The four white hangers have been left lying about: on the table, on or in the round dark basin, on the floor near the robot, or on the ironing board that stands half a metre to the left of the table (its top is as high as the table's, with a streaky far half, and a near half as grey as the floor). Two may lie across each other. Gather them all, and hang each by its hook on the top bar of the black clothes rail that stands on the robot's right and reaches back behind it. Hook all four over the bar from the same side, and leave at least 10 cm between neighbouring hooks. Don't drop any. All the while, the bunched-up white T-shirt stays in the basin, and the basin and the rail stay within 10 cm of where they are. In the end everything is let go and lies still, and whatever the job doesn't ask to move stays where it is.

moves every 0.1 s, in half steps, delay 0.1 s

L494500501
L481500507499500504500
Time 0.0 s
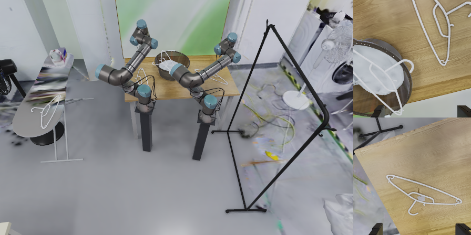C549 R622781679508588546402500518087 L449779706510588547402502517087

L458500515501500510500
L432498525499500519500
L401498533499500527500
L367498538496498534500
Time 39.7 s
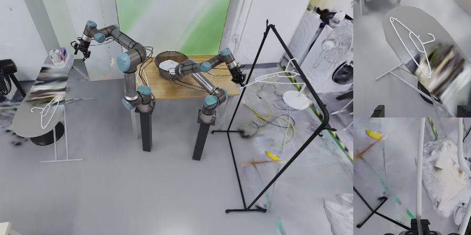C549 R647777585559563449550422462007 L308787653454585473419472551087

R501272496433556439493
R504294516431552449493
R510318532432546461493
R519344541437540471493
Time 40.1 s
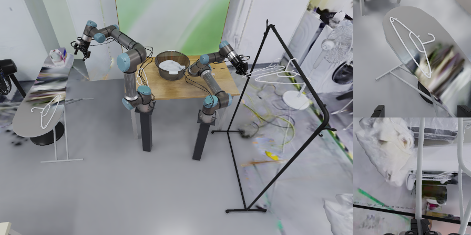C549 R647753583556534425523406475007 L308787653454585473419472551087

R524372546445534479493
R525402541453526487493
R523430533467520492493
R517454525478512495493
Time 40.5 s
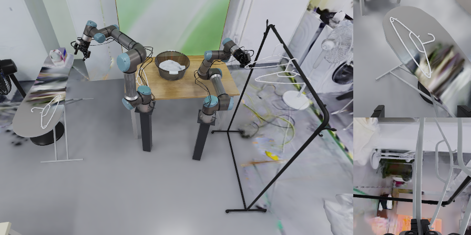C549 R650737588546510412510401495007 L308787653454585473419472551087

R511472518487506497493
R505484511492504500493
R502490510
R501492506
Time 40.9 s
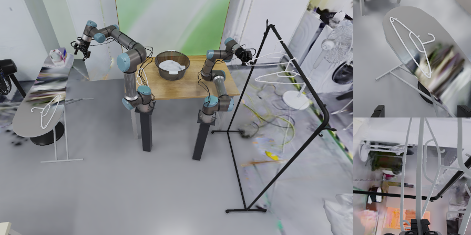C549 R651734589543503410509400501007 L308787653454585473419472551087

R501494506
R501494506
R501496504
hold
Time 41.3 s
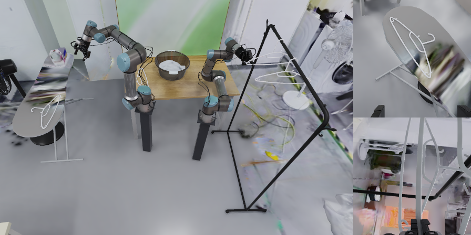C549 R651733590542502409509400502007 L308787653454585473419472551087

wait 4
R512502499
R523504500
R535504499500498500493
R542504502
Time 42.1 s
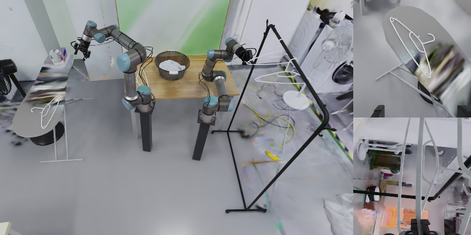C549 R653733590542502409509400502007 L308787653454585473419472551087

R546506501
R546506501
R542514502
R539522500
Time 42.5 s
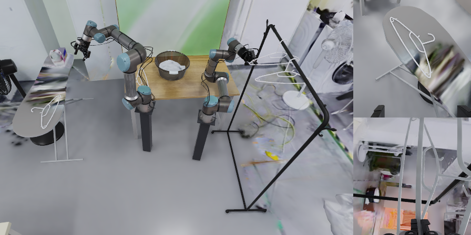C549 R658734590543502410509400502007 L308787653454585473419472551087

R531522500
R521530501
R512538499
R505546497
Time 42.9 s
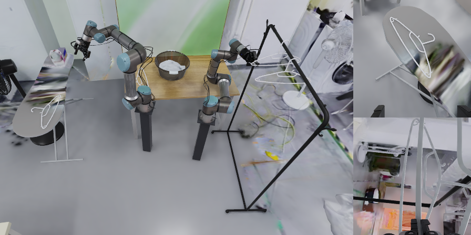C549 R662736591543501410509400503007 L308787653454585473419472551087

R502542493
R500536494
R500530494
R500522494502498500523
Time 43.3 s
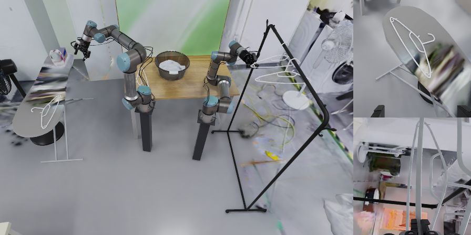C549 R662740591543501410509400503007 L308787653454585473419472551087

R500516494502498500523
R500512494502500500523
R499508496502500500523
R496506501502500500513
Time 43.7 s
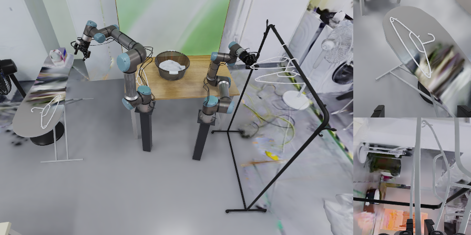C549 R662742591543501410509400503030 L308787653454585473419472551087

R493506506
R489498515
R486490524
R483482531
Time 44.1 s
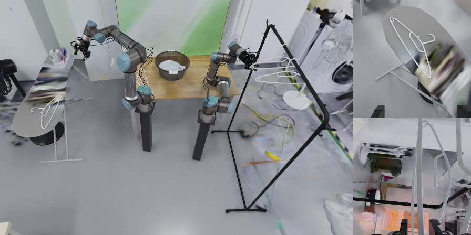C549 R662742592544502410509400502030 L308787653454585473419472551087

R483474537
R483470537
R481470538
R484472535
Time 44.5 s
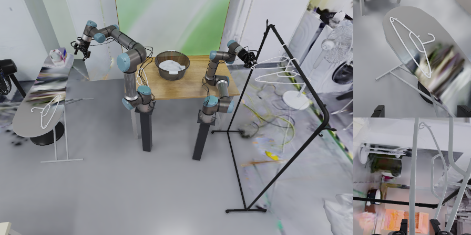C549 R660740596544502410509400502030 L308787653454585473419472551087

R488478526
R492484518
R494490510
R497492505
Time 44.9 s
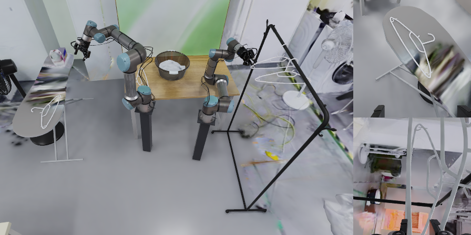C549 R658738599544502410509400502030 L308787653454585473419472551087

R499494502
R499496502
R499496502
hold
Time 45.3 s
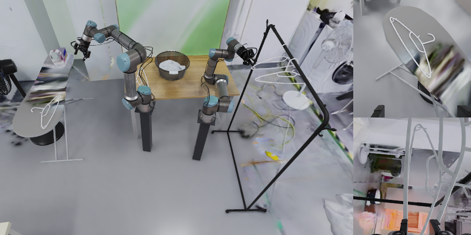C549 R658737599544502410509400502030 L308787653454585473419472551087

hold
R500500502500498500500
R501502510503490497500
R501504520509478496500
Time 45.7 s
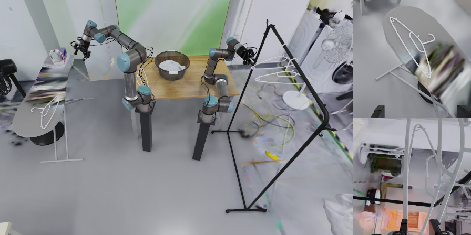C549 R658737600544502410509400502030 L308787653454585473419472551087

R501506535515464494500
R501508551523450494500
R498512566532438494500
R496516583538426496500
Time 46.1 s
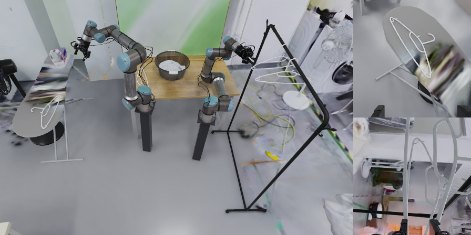C549 R658737604555505417507400498030 L308787653454585473419472551087

R492520599545414499500
R486522615550406502500
R480524631553400505500
R470526642556396509500
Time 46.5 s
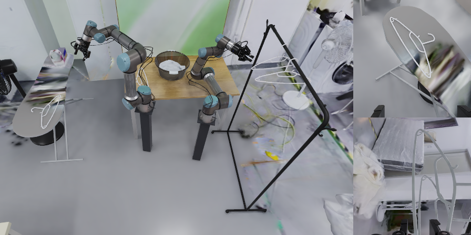C549 R656739618582519447510402481030 L308787653454585473419472551087

R458528651555396515500
R445530656554396519500
R433530657553398524500
R421530654551402528500
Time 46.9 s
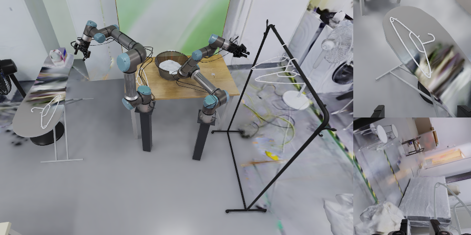C549 R652741633595529486524408469030 L308787653454585473419472551087

R414528648545406530500
R410528634539414531500
R411526620533424531500
R416522602528434528500
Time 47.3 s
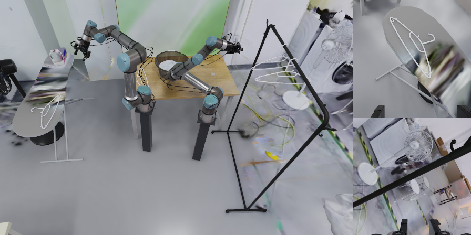C549 R641744653586539533550420467030 L308787653454585473419472551087

R428520580521448526500
R444514557515462519500
R464512536509476512500
R480508519506486507500
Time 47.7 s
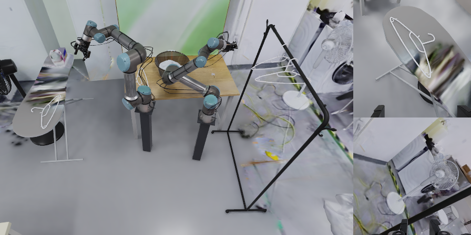C549 R633746662574543552563427472030 L308787653454585473419472551087

R490504511503492503500
R497504505
R500506502
R502506501
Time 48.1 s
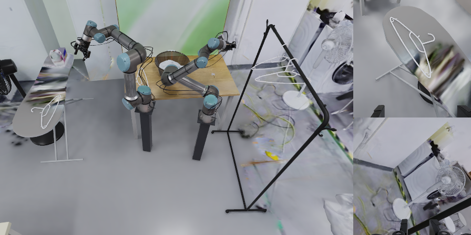C549 R631746664570544556565429473030 L308787653454585473419472551087

R502506500
R502504500
hold
hold
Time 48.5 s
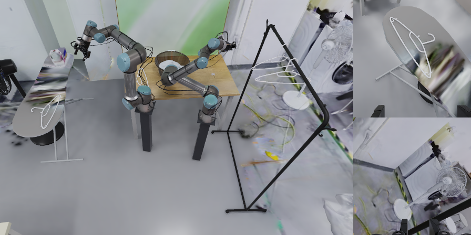C549 R631746664570544557566429474030 L308787653454585473419472551087

hold
R499500502502500501500
R494504508506496509500
R488510518511490518500
R479518530518482529500
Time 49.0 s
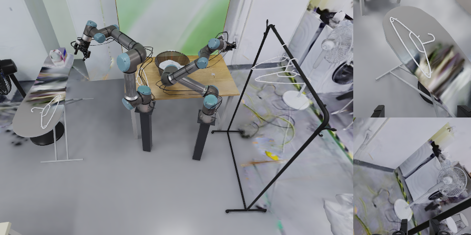C549 R631747664569544557566430473030 L308787653454585473419472551087

R468528545523476544500
R455538559529468557500
R440550573530464571500
R421560586527460584500
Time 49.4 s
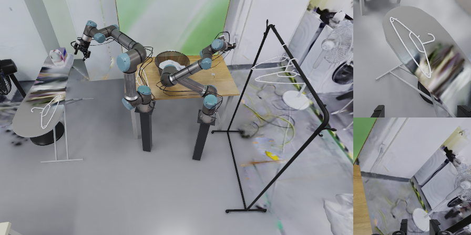C549 R627751670553549569581448475030 L308787653454585473419472551087

R399572600522456595500
R375586608514454604500
R349600613504452613500
R320610612490452616500
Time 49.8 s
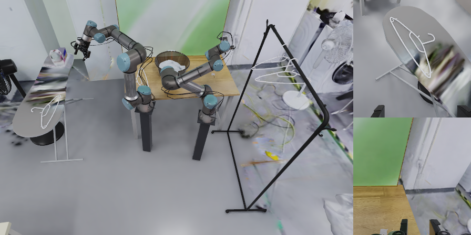C549 R617758680523556580597481486030 L308787653454585473419472551087

R292620606477450619500
R330594578478462590500
R310600565465462589500
R292606549454462586500
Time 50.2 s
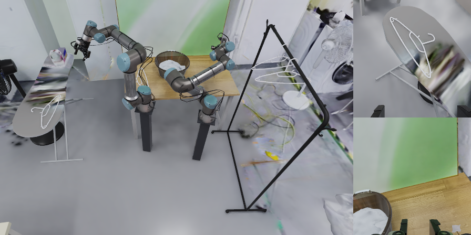C549 R593772693475560576595531506030 L308787653454585473419472551087

R261618534442460587500
R305594521451468566500
R289600504442468562500
R282604485436468557500
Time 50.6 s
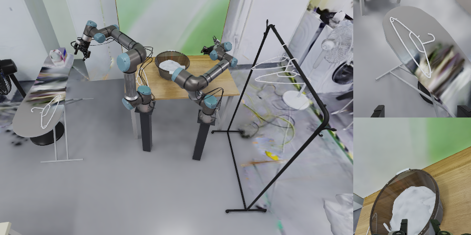C549 R571784697448561559580559510030 L308787653454585473419472551087

R265612467427466556500
R312588467440474542500
R313588453439474536500
R322584440439474528500
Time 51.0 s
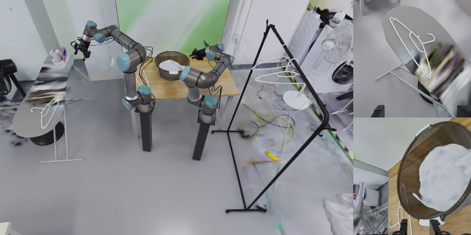C549 R543797695426559532563578500030 L308787653454585473419472551087

R326584431438474524500
R339578425441476519500
R365566431450480515500
R401548445461486510500
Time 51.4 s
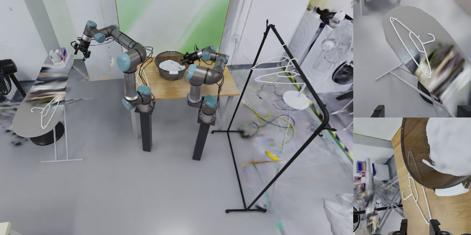C549 R523807687418557509556582486030 L308787653454585473419472551087

R437530462475490506500
R463516476484494504500
R481508488492496502500
R490502494
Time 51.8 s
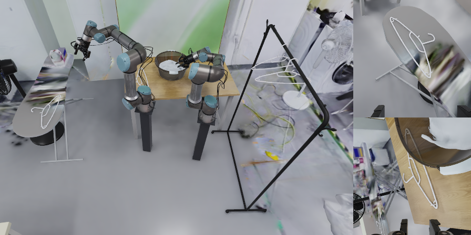C549 R516811682417556500554581480030 L308787653454585473419472551087

R495500497
hold
hold
hold
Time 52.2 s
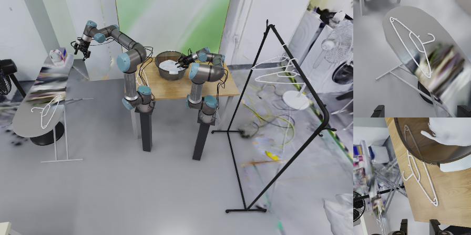C549 R515811682417555499554581480030 L308787653454585473419472551087

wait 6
R496502501500498498500
R486512502494492491500
R466530504487484481500
R442554508479472466500
R417578513473464451500
R387606518472456437500
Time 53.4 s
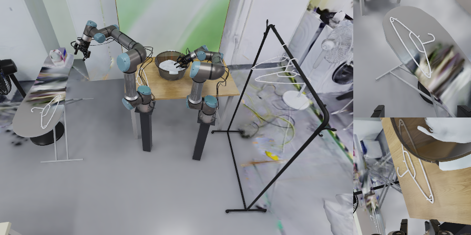C549 R511814683421561492561577480030 L308787653454585473419472551087

R359632521475450426500
R330658520481448416500
R304680515490448412500
R341646509497460431500
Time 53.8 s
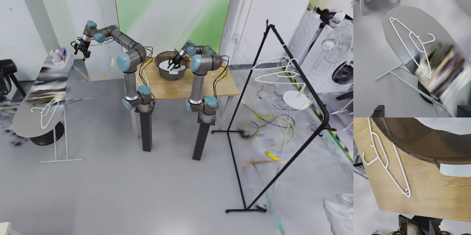C549 R493830685450580468586550489030 L308787653454585473419472551087

R326656499506464433500
R317662487514466434500
R305672473521466437500
R345638473519474452500
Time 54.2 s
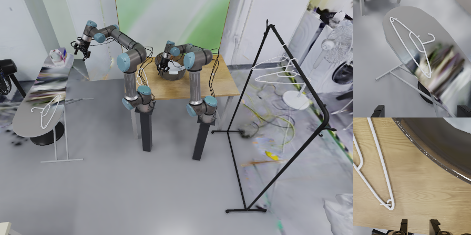C549 R475846686476590464596526502030 L308787653454585473419472551087

R351630466520476458500
R371614463520480466500
R397592466518484473500
R428566475512488481500
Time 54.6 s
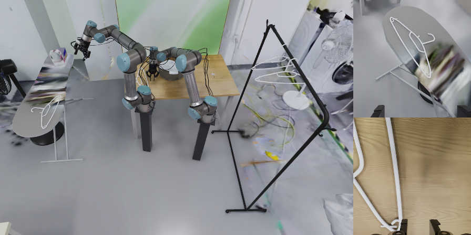C549 R457862682497596471599507514030 L308787653454585473419472551087

R456542482507494488500
R477524489504496493500
R488514495
R495508497
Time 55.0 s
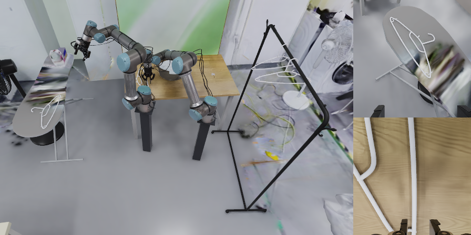C549 R450868680504597475598500518030 L308787653454585473419472551087

R498506499
R500504498
hold
hold
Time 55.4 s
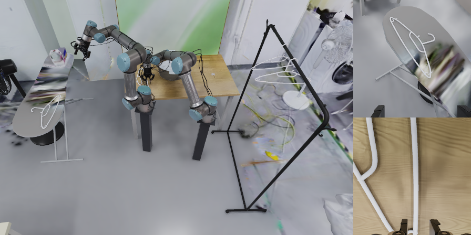C549 R449869680505597475598499518030 L308787653454585473419472551087

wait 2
R501512496
R502524493499500502500
R501534489
R502546485
R502548485499502502500
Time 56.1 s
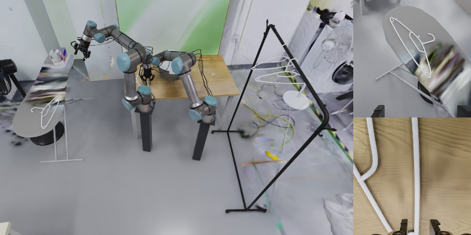C549 R449871679505597476598500518030 L308787653454585473419472551087

R502550483
R502548483
R502540485
R503534487
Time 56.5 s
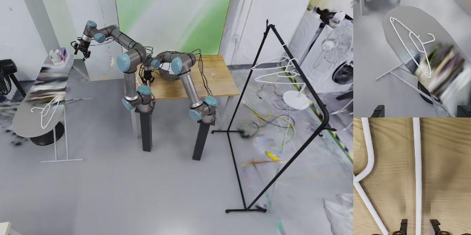C549 R449877678503597475598501518030 L308787653454585473419472551087

R503528489
R504522491498500500494
R504518491498500500494
R502512493500500500489
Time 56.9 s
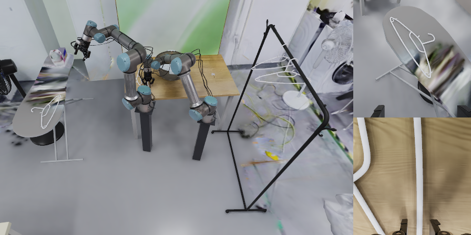C549 R449879677503597475598501517030 L308787653454585473419472551087

R503510495500500500489
R503508495500500500489
R503506495500500500490
R503506495500500500481
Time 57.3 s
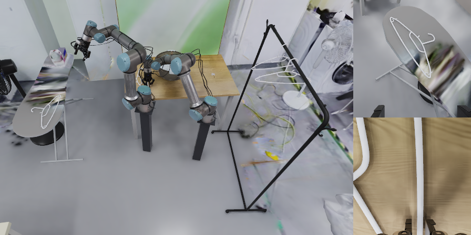C549 R449880677503597475598501517019 L308787653454585473419472551087

R503504497500500500481
R501502498500500500486
R500500500500500500486
R500488500500500500493
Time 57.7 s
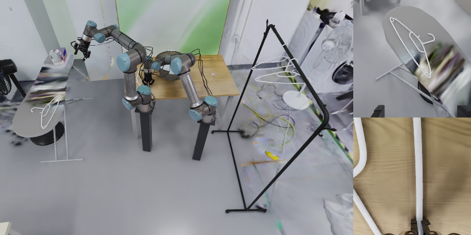C549 R449881676503597475598501517007 L308787653454585473419472551087

R500476500500500500493
R500464500500500500493
R498452500
R497446503
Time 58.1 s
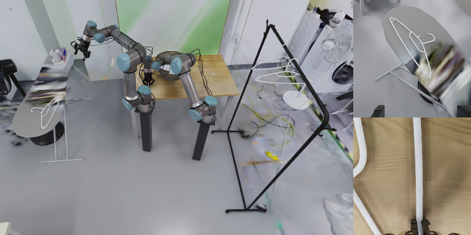C549 R450880676503597475598501517007 L308787653454585473419472551087

R495442505
R495452505
R495464505
R495476505
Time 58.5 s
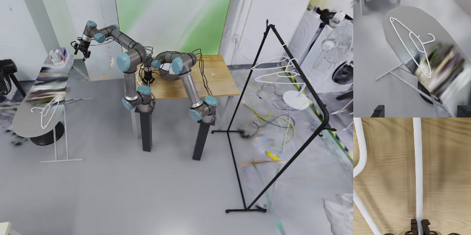C549 R450874675504597475598501517007 L308787653454585473419472551087

R495482505
R495488505
R497492505
R497498503
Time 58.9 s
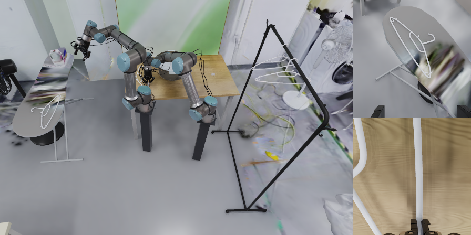C549 R450872676503597475598501517007 L308787653454585473419472551087

hold
hold
R500504500
R502504500
R502504500
R502504500
R502504500
R501504498
R501504498
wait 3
R504494499
R507474504500504502493
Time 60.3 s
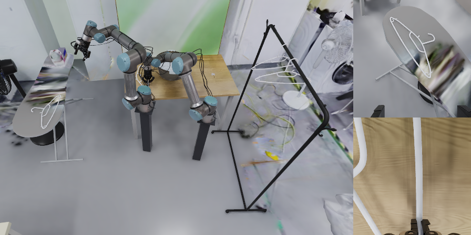C549 R449872676503597475598501517007 L308787653454585473419472551087

R515442511505508503493
R525400518507516504493
R537356524512522507493
R552316524515530511493
R569282522519536512493
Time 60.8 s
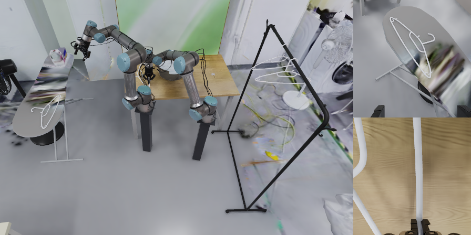C549 R452862678500598478599503512007 L308787653454585473419472551087

R588252513522542515493
R572302507518534512493
R588286496520538514493
R605272484520542515493
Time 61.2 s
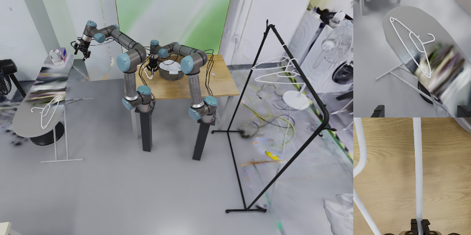C549 R461834680491599487600508496007 L308787653454585473419472551087

R587316484518534512493
R608294469520540515493
R627278449523546517493
R606322455518538514493
